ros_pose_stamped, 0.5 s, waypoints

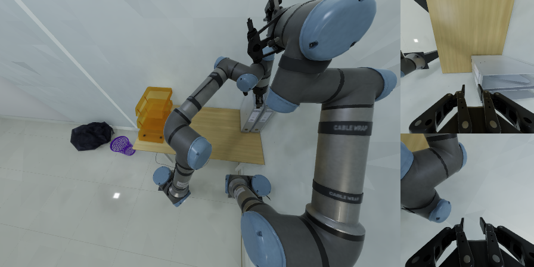R 420 -164 809, 97 0 -26, 22 50 83, 44. L 452 -280 416, 4 -27 -96, 100 -4 5, 37. Camera -118 13 963, 51 9 -86, 10 -99 -4
right_pose: {position: {x: 0.4199, y: -0.1642, z: 0.8094}, orientation: {x: 0.395, y: 0.687, z: 0.303, w: 0.530}}
right_gripper: {position: 0.0441}
left_pose: {position: {x: 0.4519, y: -0.2802, z: 0.4161}, orientation: {x: 0.717, y: 0.684, z: -0.080, w: 0.113}}
left_gripper: {position: 0.0368}

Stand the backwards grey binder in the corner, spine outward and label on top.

right_pose: {position: {x: 0.4199, y: -0.1639, z: 0.8092}, orientation: {x: 0.395, y: 0.687, z: 0.303, w: 0.530}}
right_gripper: {position: 0.0434}
left_pose: {position: {x: 0.4243, y: -0.2637, z: 0.4376}, orientation: {x: 0.717, y: 0.683, z: -0.081, w: 0.114}}
left_gripper: {position: 0.0366}
